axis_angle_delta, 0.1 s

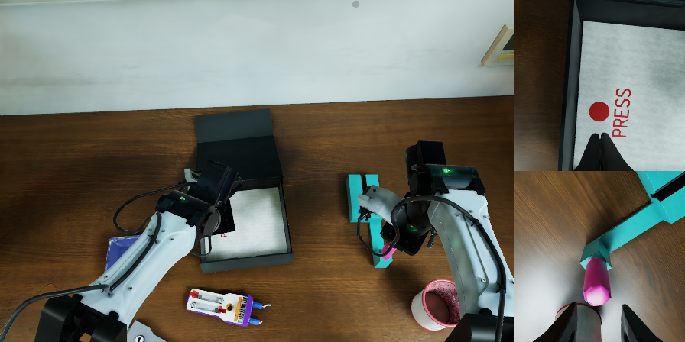R 325 -276 147, 3 3 -100, 79 -61 0, 27. L 393 93 108, 35 1 -94, 16 -99 5, 0. Camera 60 -7 941, 47 0 -88, -3 -100 -1

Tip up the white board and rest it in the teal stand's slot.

right position: 1.4 5.6 1.7; rotation: 0.54 -0.31 -0.78 22.6; gripper: 2.6
left position: 0.6 -0.5 -2.7; rotation: 0.52 -0.04 -0.85 5.9
